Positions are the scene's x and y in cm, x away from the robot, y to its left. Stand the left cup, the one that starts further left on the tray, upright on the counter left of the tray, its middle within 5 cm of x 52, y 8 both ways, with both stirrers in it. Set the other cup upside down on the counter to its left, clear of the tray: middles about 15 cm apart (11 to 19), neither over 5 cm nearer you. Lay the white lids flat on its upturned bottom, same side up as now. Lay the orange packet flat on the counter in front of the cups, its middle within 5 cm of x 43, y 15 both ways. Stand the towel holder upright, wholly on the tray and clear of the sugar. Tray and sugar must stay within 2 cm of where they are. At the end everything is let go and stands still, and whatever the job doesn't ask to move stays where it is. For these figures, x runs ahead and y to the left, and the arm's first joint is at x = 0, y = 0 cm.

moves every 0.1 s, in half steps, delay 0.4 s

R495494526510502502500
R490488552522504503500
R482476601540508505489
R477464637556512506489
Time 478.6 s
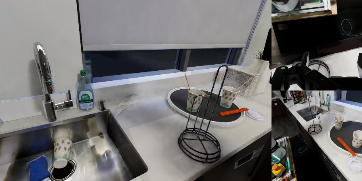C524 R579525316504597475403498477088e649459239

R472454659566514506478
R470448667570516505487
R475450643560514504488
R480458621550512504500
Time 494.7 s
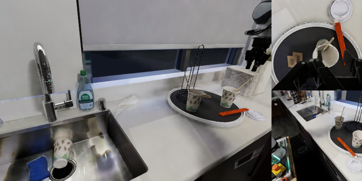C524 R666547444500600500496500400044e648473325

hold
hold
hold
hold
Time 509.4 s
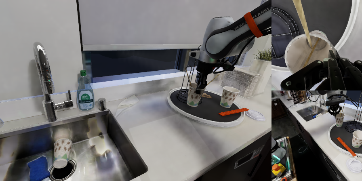C524 R586575418503599511476512404003e627462310

hold
hold
hold
hold
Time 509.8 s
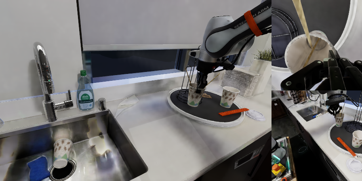C524 R586574418503599510475511404003e627462310

hold
R492498454
R485498411
R479496363
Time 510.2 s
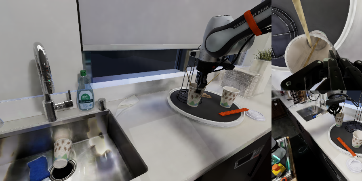C524 R586574418503599510476510403003e627462309

R478494333
R479494321506504500496
R483496318508506502496
R492506340508506502496
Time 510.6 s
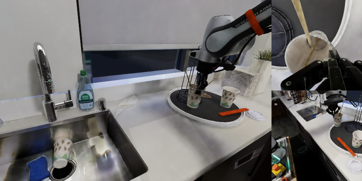C524 R583575410503600508478508403003e627460304

R497516362508506502496
R505536406508506502496
R506552440508506502496
R507560470506506502496
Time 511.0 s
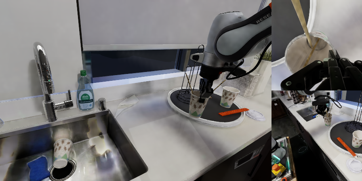C524 R578574385503600507478507403003e628455290

R506562488506506502496
R502554498506506502496
R500548504506504500496
R500538506506504500496
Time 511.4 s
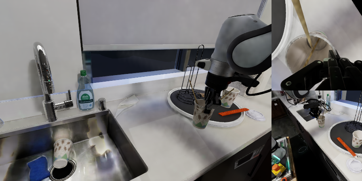C524 R578579373503600508478509403003e629453282

R500530506506504500496
R500522506506504500496
R502516506506502500496
R502514506506502500514
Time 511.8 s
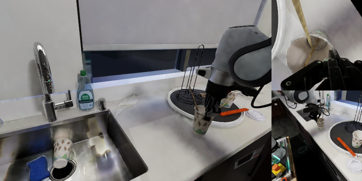C524 R578585372502600508477508403003e629453284

R502512506506502500508
R502512506506502500520
R502512506506502500510
R502510504504502500510
